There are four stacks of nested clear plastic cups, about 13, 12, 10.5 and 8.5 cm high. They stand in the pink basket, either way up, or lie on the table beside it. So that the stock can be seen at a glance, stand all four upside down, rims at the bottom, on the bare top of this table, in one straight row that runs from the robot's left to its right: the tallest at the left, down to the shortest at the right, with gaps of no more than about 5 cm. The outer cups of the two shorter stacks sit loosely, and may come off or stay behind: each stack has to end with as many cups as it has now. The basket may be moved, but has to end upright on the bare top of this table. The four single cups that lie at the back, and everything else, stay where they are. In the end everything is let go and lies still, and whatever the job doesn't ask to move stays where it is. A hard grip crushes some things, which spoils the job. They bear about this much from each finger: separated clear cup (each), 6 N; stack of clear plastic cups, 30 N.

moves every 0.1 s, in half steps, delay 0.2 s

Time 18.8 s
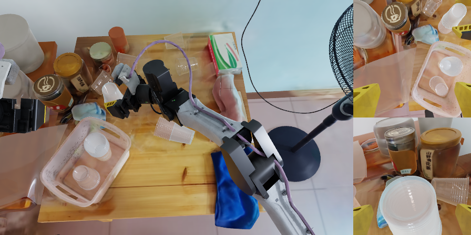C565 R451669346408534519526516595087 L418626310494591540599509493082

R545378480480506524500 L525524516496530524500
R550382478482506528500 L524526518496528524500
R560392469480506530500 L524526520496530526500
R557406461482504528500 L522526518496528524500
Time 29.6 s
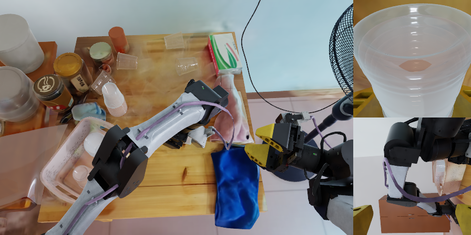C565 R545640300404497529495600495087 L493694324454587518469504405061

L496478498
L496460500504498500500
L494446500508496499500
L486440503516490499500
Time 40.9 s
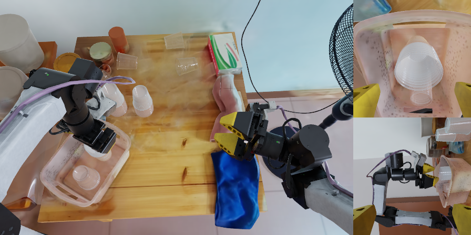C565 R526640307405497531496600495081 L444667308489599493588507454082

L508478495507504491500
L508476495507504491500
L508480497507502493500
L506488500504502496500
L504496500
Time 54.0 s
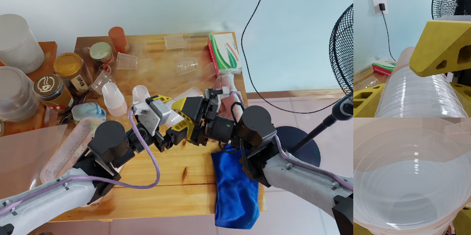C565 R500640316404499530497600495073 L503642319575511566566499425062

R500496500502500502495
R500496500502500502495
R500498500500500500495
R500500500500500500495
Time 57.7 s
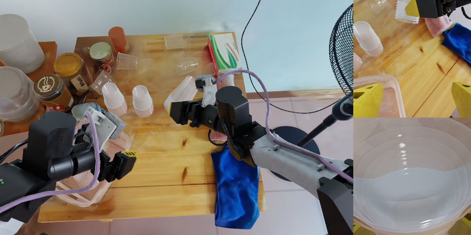C565 R500661334427542554568556548062 L468648298548575545576489436075

R489572537528494446500 L422556456450492546500
R477578536528492446500 L420552456450492546500
R480560526519492458500 L439540463461496535500
R478562522517494463500 L439540465465496533500
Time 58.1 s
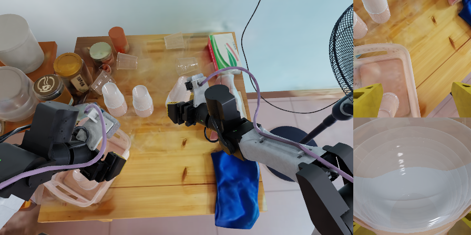C565 R498671340437550560577531556062 L458654296529591529582492444075

R476564524515494465500 L437538465466494531500
R470566527515494467500 L435538469466492531500
R475568516512494473500 L433540469466492531500
R485560509508496479500 L437538471468494531500
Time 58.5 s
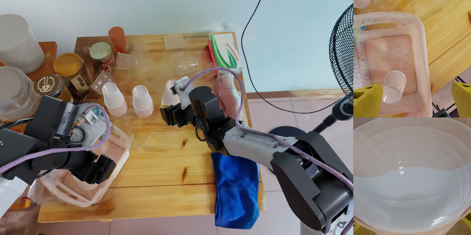C565 R493681344444555562579513560062 L450659293515597518585496448075

R491544511507496487500 L439534471470494528500
R491532513507498491500 L448530472472496524500
R491514511508498495500 L456528473476498520500
R494510504504498496500 L464526475479500516500
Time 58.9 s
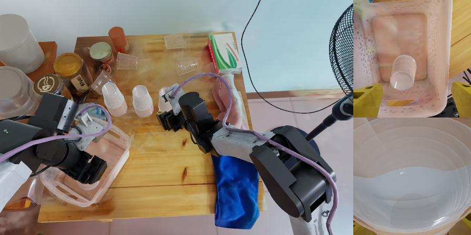C565 R491690344448559562579504561062 L442663292503600509588502452075

R496510500 L470526474481500514500
R496508500 L474528474479500512500
R496508498 L476532472479500512500
R496510498 L475534470477498510500
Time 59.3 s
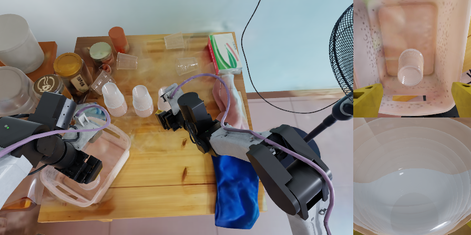C565 R491690345449558563579503562062 L439665292498600507588505453075

R496510498 L475534470479498510500
R498508498 L480528472481500508500
R500508496 L484524473483500507500
R502508496 L488518475484502505500
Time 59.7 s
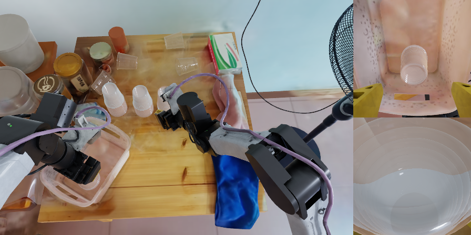C565 R490690346448557564578502562062 L437667291496600504588506454075

R502508496 L488518477484500505500
R502508496 L490518477484500505500
R502508496 L490518477484500505500
R502508496 L490516477484500503500
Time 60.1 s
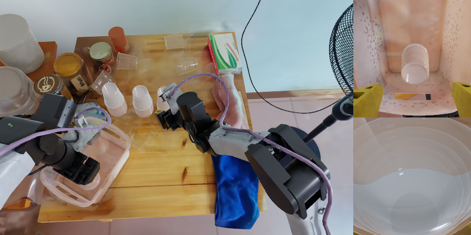C565 R490690346448557564578502562062 L437667291495600503588506453075

R502508496 L492510481488500503500
R502508496 L495504486492500501500
R502508496 L499500492
R502506496 L500500496
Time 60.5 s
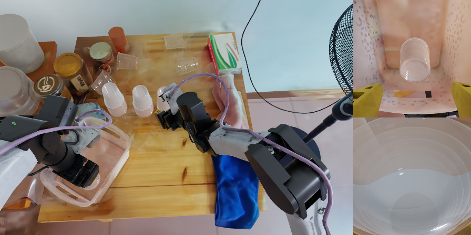C565 R490690346448557564578502562062 L436669289493600497588505453075

R502508496
R502506496
R502506496
R502506496
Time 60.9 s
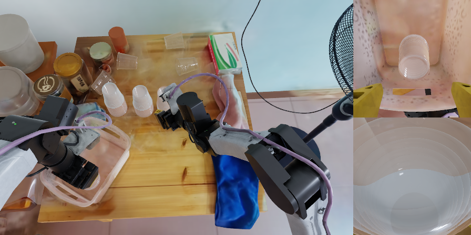C565 R490690346448557564578502562062 L436670288493600496588504453075

R502504496498500500526 L498514502502502500495
R502500496498500500526 L496528502502502500495
R500496498500500500515 L496554502
R500486502 L499572510
R498482506 L501558516508502499500
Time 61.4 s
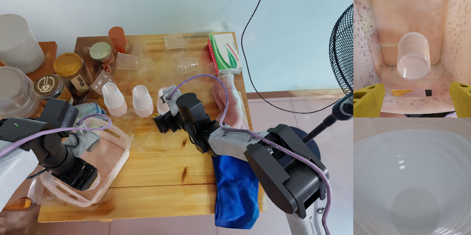C565 R490693344449560562578502562087 L435674286492599494588504453071

R506472498504500504500 L504558524510500499500
R513462489506500505500 L506558528512500497500
R524446474504502506500 L506564524510500497500
R533430463504502506500 L504562522510500497500
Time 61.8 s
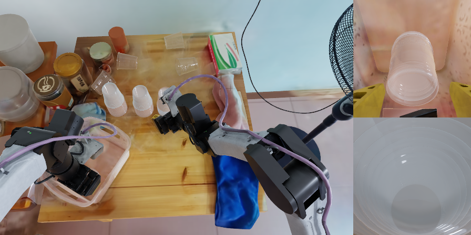C565 R491693343450561561578502562087 L434684285492599492588503452071

R533406459505506508500 L504544526512500499500
R532392453503510510500 L504532528514500499500
R527394458503512512500 L506522526512500499500
R528404454499518508500 L506518520510500497500
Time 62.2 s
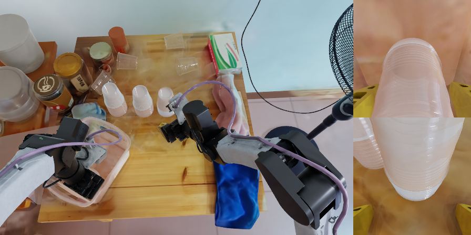C565 R497690334452565559579503562087 L434693286492599492588503452071

R534420447493524507500 L505516516508500497500
R540430443488526505500 L505516514506500500500
R545432438488528503500 L503512512506500500500
R547434438486532501500 L503510512
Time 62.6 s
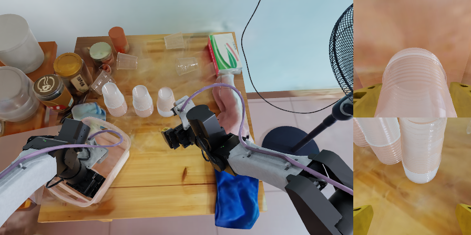C565 R500681325455567558582506557087 L435696287492600494588504452071

R547438438486532499500 L503506510
R549442434486532497500 L503504510
R555446431486534495500 L503504508
R557450433488534495500 L503504508
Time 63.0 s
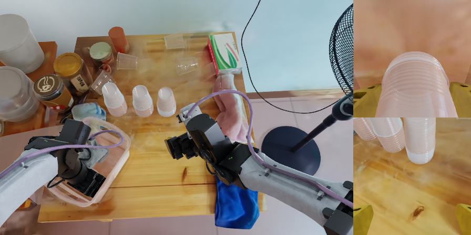C565 R504673314462573557588509547087 L435696287493600495588504452071

R559450431487534493500 L503504508
R559450435487534491500 L503504508
R555450441489532491500 L502504506
R543448462496526494500 L502504506
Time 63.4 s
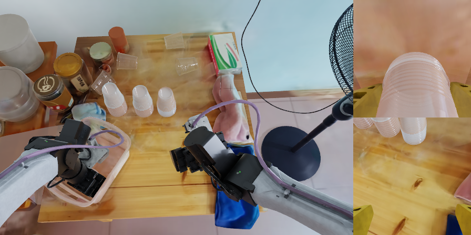C565 R510669302473580553593508536087 L434696287492600495588505452071

R536444473500524496500 L502504504
R532446479502522498500 L502504502
R527446482504520500500 L502504502
R523446486506516502500
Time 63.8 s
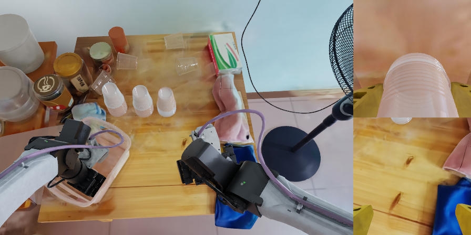C565 R514667295483586549596503528087 L434696288492600496588505452071

R521448492506516502500
R518448495508514503500
R516448497508512505500
R514450497508512505500
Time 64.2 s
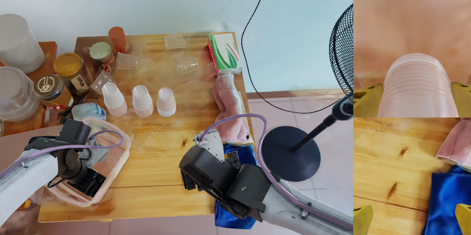C565 R516666292489588547597500524087 L434696288492600496588505452071

R514448497508512505500
R510450503511510507500
R509452507513508507500
R507456511513508507500
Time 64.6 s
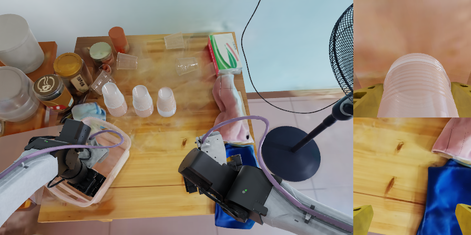C565 R517664289491589545598499522087 L434696288492600496588505452071

R505456512513508509500
R501456512513506509500
R501456514513506509500
R499460512511506509500
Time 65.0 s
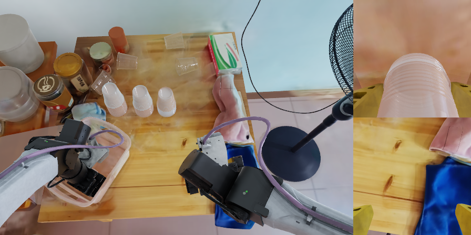C565 R518664289492589546598498521087 L434696288492600496588505452071

R501476510508504505500
R502492504
hold
R502504500
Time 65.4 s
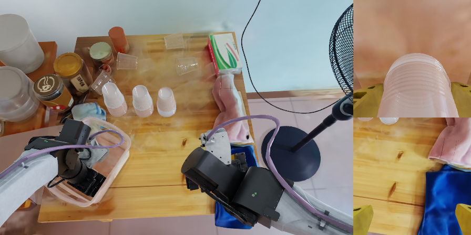C565 R518658290490586551598501518087 L434696288492600496588505452071

R500504500
R500504498
R500504498
R500504498
R500504500
R500504500
R500504498
R500504498
R500504500 L502504502502500500495
R500504500 L502504502500500500495
R500504500 L502504502500500498495
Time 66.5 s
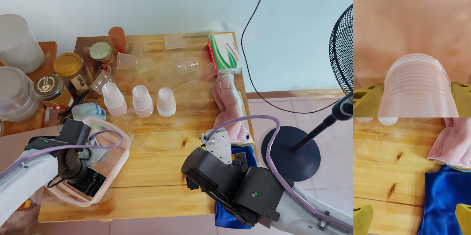C565 R518658291490585551598501518087 L434696288492600496588505452070

R500504500 L502504500500500498495
L502504500500500498495
R500504500 L504504498500500498495
R500504498 L502502498500500498495
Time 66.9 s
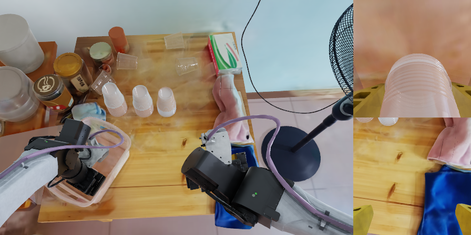C565 R518658291490585551598501518087 L434696288492600497588505452063

L502502498498500500495
L502502498
L502502498500500500509
L502488500
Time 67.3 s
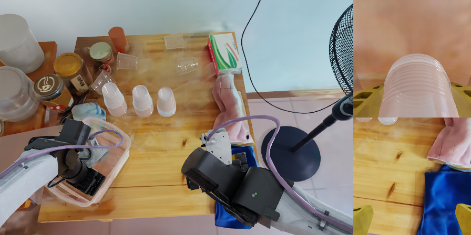C565 R518659290490586551598500518087 L434696288492600497588505452062

L502474502
L508448503
L513422507500502500500
L530390518
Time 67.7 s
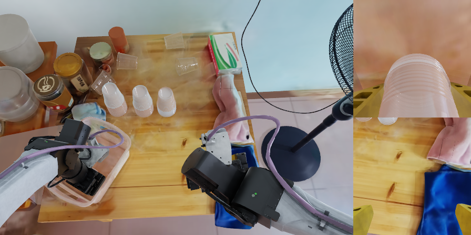C565 R518659290490586551598500518087 L435696288492600496588505452062

L542374521500502500500
L553366516496502500500
L557368509492500501500
L565388507488502503500
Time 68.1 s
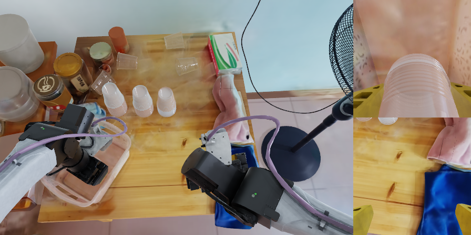C565 R518659290490586551598500518087 L442679295494600502585507448062

L573410506484504505500
L576446502484506505500
L574470502486506505500
L570486502490506505500
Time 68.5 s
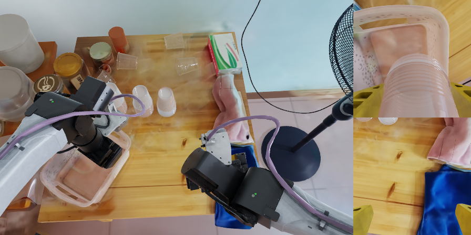C565 R518659290490585551598500518087 L456664301494600502582506443062

L573490510494506502500
L578492516496504500500
L580494520498504500500
L555492512
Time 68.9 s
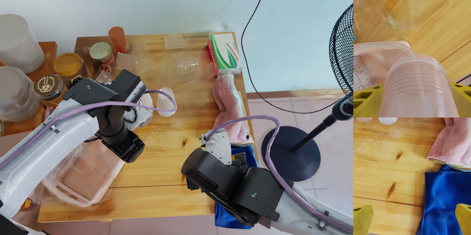C565 R518659290490586551598500518087 L468665304492600499578505437062

L551500510
L555508512498498500500
L570516520
L555512512
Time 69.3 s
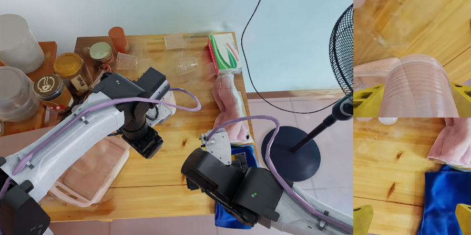C565 R518659290490586551598500518087 L478668307492600499576505436062

L547524512
L543532515502490498500
L554546522502490498500
L545536516502492498500
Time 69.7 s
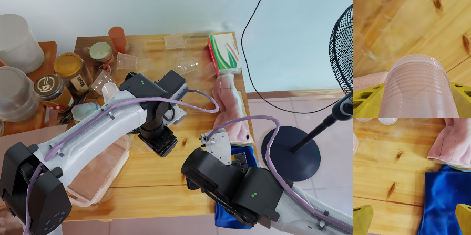C565 R518659290490586551598500518087 L486674309491600498576505435062

L546538518504490496500
L544536519504490496500
L546544520504488496500
L541542515502490498500
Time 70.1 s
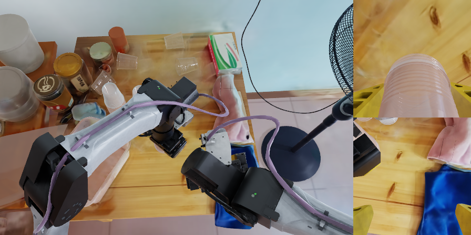C565 R518659290490586551598500518087 L492683311491600497578506437062

L533534513502492498500
L527522512504494496500
L523516512504494496500
L521516508504494496500
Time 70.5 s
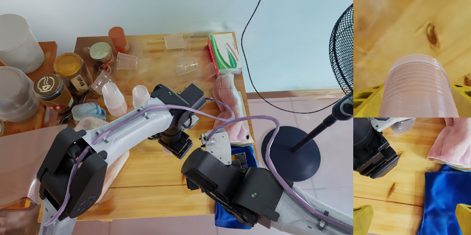C565 R518659290490586551598500518087 L496692313490599497579506439062

L516516503
L512518499
L508518497
L506520496
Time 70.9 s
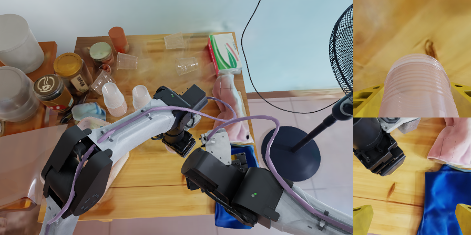C565 R518659290490586551598500518087 L498694314493600499580505440062

L506520496
L505514494
L504508494
L503504492
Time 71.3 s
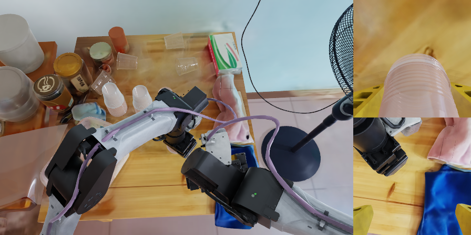C565 R518659290490586551598500518087 L499697315493600499580505441062

L503504492
L503504492
L503506492
L504504494
L502504494
L502504494
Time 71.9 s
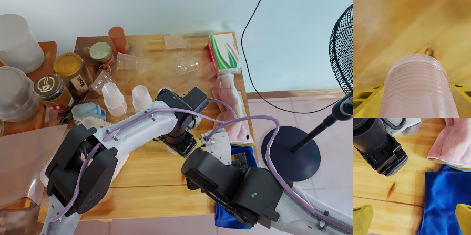C565 R518659290490586551598500518087 L499697315493600500581506441062

L502504494
L502504494
L500504496
L500504496
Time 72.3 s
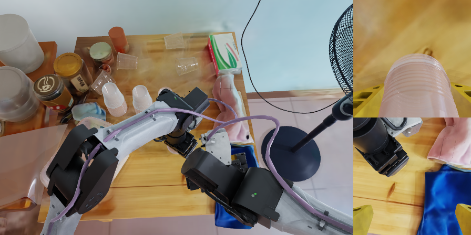C565 R518659290490586551598500518087 L499697315492600499581506442062

L500504496
L500504496
L500504496
L500504496
L500504496
L500504496
L500504496
R500500502500500500495 L500504496498500500523
R500500502500500500495 L500504496498500500523
R500500500500500500492 L496504500498500502513
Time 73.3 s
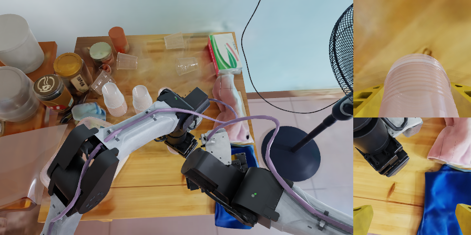C565 R518659290490586551598500518086 L500697314493600499581505442071

R500500500500500500495 L485504507
L485502509
L487502507
L487502509
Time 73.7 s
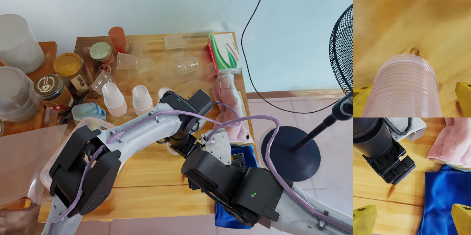C565 R518659290490586551598500518079 L501697313493600498580504440084

L487502509
L487488507
L487474509
L487450509
L487426509
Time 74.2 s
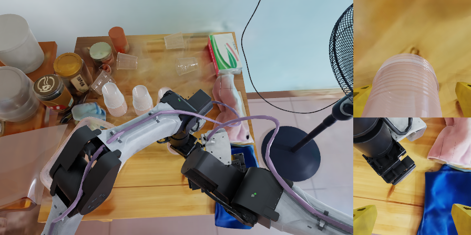C565 R518659290490586551598500518079 L501697313493600497580504440084

L489398511
L493376515508498497500
L493384515510498497500
L475384510510496497500
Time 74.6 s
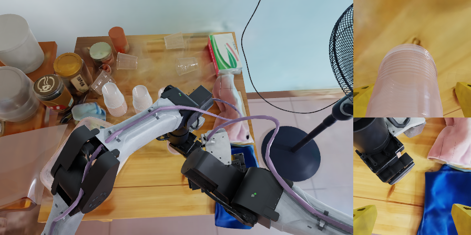C565 R518659290490586551598500518079 L501691312491599494580504440084

L456380506510494497500
L452380508512494495500
L441374511517492491500
L433376509521492488500
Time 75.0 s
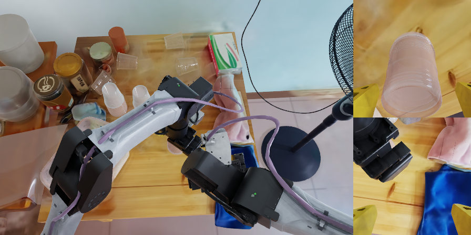C565 R518659290490586551598500518079 L497683312488599490582504442084

L418386505521492490500
L432408503517494493500
R483510513500490500500 L432418501521498492500
R468522527500480500500 L428424498523500492500
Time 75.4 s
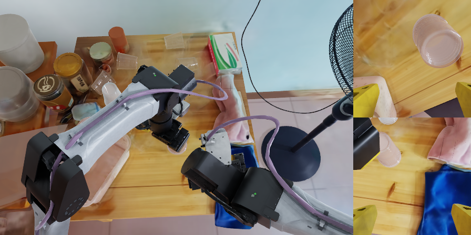C565 R518659290490586551598500518079 L487672312492599493585504448084

R453530536500472498500 L413420495527500490500
R460522531500476500500 L434418507529502488500
R459526533502474500500 L437420509533502487500
R455530538502472502500 L434426507533502487500
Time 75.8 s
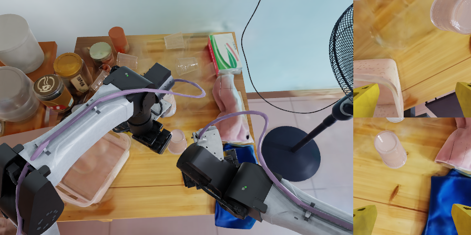C565 R513664294487587548596499527079 L475667309493600494587503451084

R450542546502470502500 L420430498533500489500
R459534537502476502500 L434430505533500489500
R459536541504478506500 L436426507533498489500
R458538546505480508500 L432428505531496489500
